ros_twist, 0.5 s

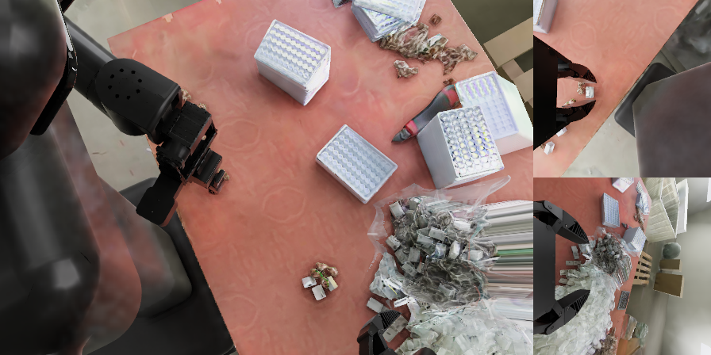R 362 -334 179, 75 19 -64, 28 -96 5, 94. L 166 69 30, -1 0 -100, -58 81 0, 38. Camera 167 -207 952, 12 24 -96, 90 -44 0

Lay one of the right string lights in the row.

right_twist: {linear: {x: -0.037, y: 0.065, z: -0.055}, angular: {x: -0.66, y: 0.75, z: 0.58}}
right_gripper: {position: 0.076}
left_twist: {linear: {x: 0.066, y: 0.148, z: 0.107}, angular: {x: 0.01, y: 0.00, z: 0.53}}
left_gripper: {position: 0.064}
